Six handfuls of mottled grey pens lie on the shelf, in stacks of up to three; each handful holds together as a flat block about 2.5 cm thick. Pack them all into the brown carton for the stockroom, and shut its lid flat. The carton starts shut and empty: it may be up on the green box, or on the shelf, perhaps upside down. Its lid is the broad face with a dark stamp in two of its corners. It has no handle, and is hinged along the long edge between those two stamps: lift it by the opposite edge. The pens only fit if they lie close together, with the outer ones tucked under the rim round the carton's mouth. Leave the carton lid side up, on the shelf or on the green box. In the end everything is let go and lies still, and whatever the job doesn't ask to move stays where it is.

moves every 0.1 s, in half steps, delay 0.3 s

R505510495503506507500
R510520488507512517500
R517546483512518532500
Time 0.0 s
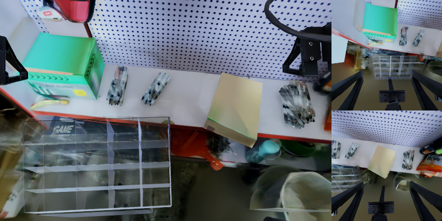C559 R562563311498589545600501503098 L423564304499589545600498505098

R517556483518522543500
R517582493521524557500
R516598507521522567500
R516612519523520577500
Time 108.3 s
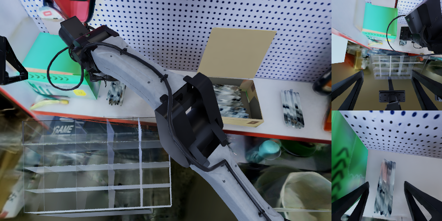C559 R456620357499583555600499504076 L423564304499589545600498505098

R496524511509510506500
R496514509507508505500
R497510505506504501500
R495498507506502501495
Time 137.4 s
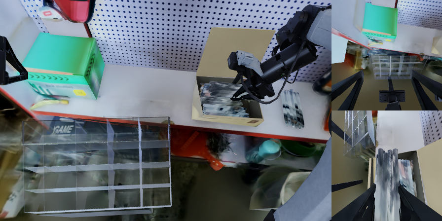C559 R545612332442582498508508599039 L423564304499589545600498505098

R498544498500498498500
R498564498
R500578500
R503578504
R503570506
R503558507506500497500
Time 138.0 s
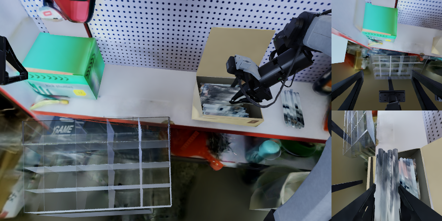C559 R544616331442581497508509599039 L423564304499589545600498505098

R503550507506500497500
R503536506
R503526504
R502518500502500498514
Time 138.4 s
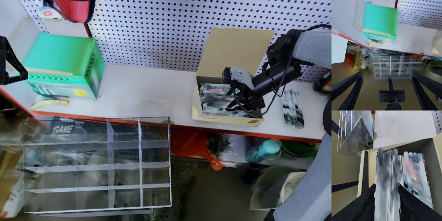C559 R544625331442581497508510599039 L423564304499589545600498505098

R502516498502500498507
R501514496
R501516496
R502512498
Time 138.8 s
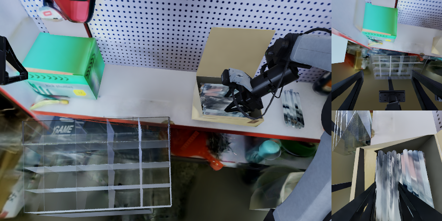C559 R545627332442581498508508599049 L423564304499589545600498505098

R502506500
R502504500
R502486500
R502468500
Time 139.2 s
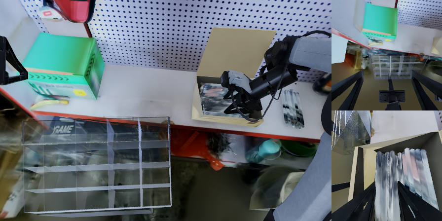C559 R544629332442581499508508599046 L423564304499589545600498505098

R502456502
R502444502
R502450502
R502460498
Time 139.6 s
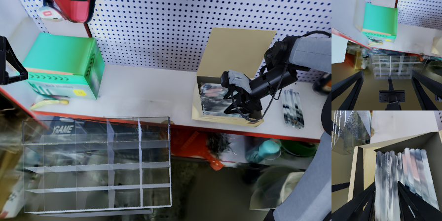C559 R544628332442581498508508599046 L423564304499589545600498505098

R503470507505500483494
R506474519511500470494
R510476531516500454488
R512478543522500445488
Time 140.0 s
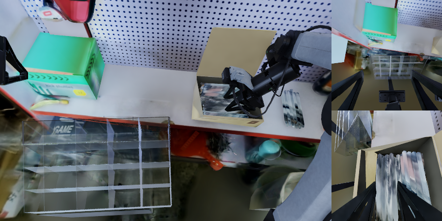C559 R545626332442581498508509599045 L423564304499589545600498505098

R519482545523502447488
R525488548523506449494
R530492541519508462494
R531494537517508470494
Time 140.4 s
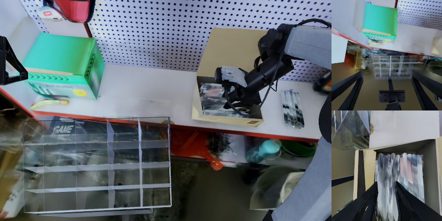C559 R543624334459591499505504600039 L423564304499589545600498505098

R533498535516508477504
R533498535514506479500
R533498535514506479500
R533496533514506479500
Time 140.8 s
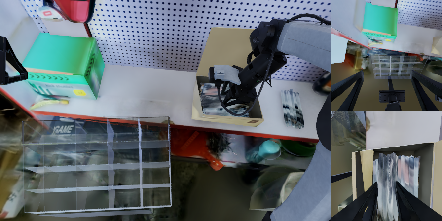C559 R542623334465594500506502600039 L423564304499589545600498505098

R530496531515504481500
R525494524512502486500
R517494515508502490500
R509492506503500495500
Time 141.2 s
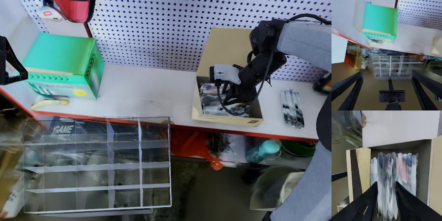C559 R544624336469595503508499600039 L423564304499589545600498505098

R502492500
R497492496
R493492495
R491492496
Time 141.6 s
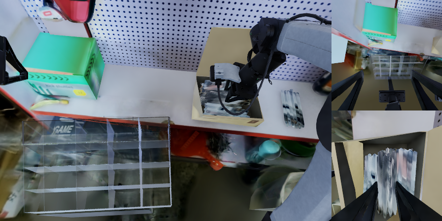C559 R546624339475596508508494600039 L423564304499589545600498505098

R491492494499498506500
R489494494499498506500
R489494494499498506500
R489494494499498506500
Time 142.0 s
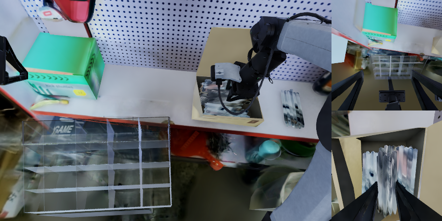C559 R547624340477597508508493599039 L423564304499589545600498505098

R491494494497500507500
R491496494
R493498493
R495500495
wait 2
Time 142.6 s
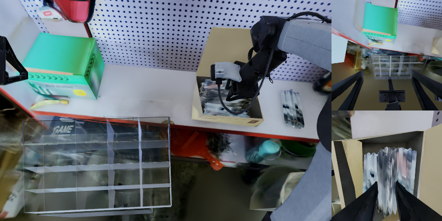C559 R546623339476597508508494599039 L423564304499589545600498505098

hold
hold
hold
R495502497
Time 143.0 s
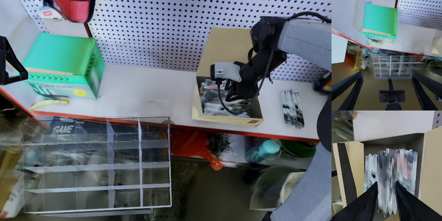C559 R546623339474596507508495600039 L423564304499589545600498505098

R488502492
R489504484
R489508476
R489516472
R489518474
R493516483
R495514493
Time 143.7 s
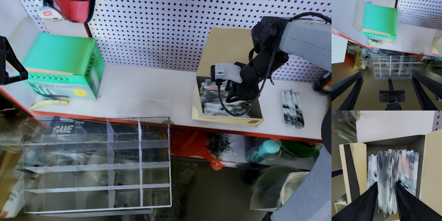C559 R545622337474596508508494600039 L423564304499589545600498505098

R496512499502500498520
R496512499502500498520
R495514497500500498514
R497516494
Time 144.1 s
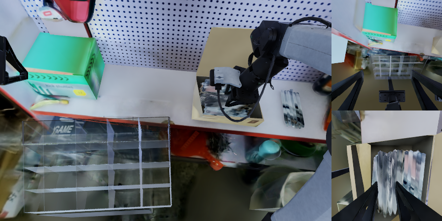C559 R545623334474596508508494600045 L423564304499589545600498505098

R497516494
R499512496
R502510498
R504508499
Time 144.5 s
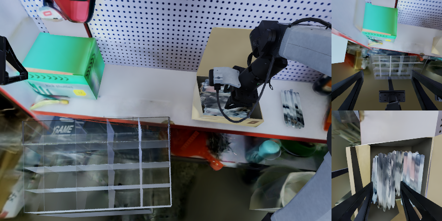C559 R544623334474596509508493599058 L423564304499589545600498505098

R504506499
R504506499
R504506497
R502504498
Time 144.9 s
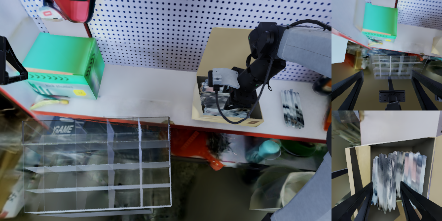C559 R544624334474596509508493599058 L423564304499589545600498505098

R502504498
R500504498
R500504498
R500504498
hold
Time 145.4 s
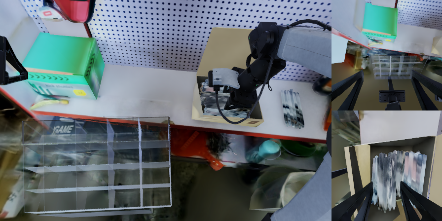C559 R544624334475596508508493599058 L423564304499589545600498505098

R500504498
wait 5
R500488500
R500476500
R504476511502500502494
R507478525508500500494
R511482537510500500488
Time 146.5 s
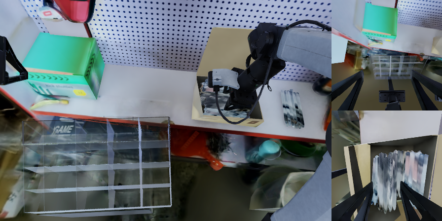C559 R544624333475597507508495600058 L423564304499589545600498505098

R514490540510500500488
R515490546512500500488
R515490546514500499488
R514486540514500499488
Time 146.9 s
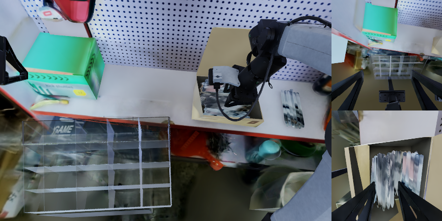C559 R544623335475597508508494599046 L423564304499589545600498505098

R512486532512500500488
R509502525510498500488
R508518523510498500488
R508530521510498500489
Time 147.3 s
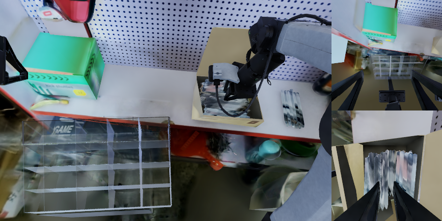C559 R545623339475596510509491599026 L423564304499589545600498505098

R509538515506498501491
R508534513506498499493
R509534515506498497495
R509534504499498496514
